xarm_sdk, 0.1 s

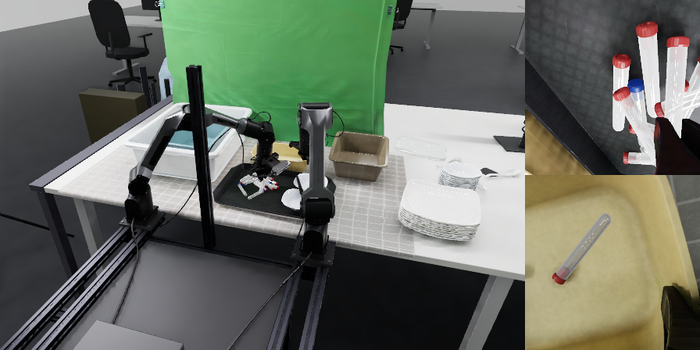R 446 -192 57, 33 -1 -94, -19 -98 -6, 8. L 285 -48 46, 27 14 -95, -85 50 -16, 10. Camera -906 -398 774, 83 24 -50, 28 -96 0
right.set_servo_cartesian([446.5, -191.7, 57.0, -176.6, -19.2, -11.8])
right.set_gripper_position(66)
left.set_servo_cartesian([285.5, -47.7, 46.1, -170.3, 14.7, -118.2])
left.set_gripper_position(87)

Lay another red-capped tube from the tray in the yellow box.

right.set_servo_cartesian([446.5, -191.8, 56.8, -176.6, -19.2, -11.8])
right.set_gripper_position(16)
left.set_servo_cartesian([283.4, -47.1, 70.5, -170.6, 11.3, -118.4])
left.set_gripper_position(34)
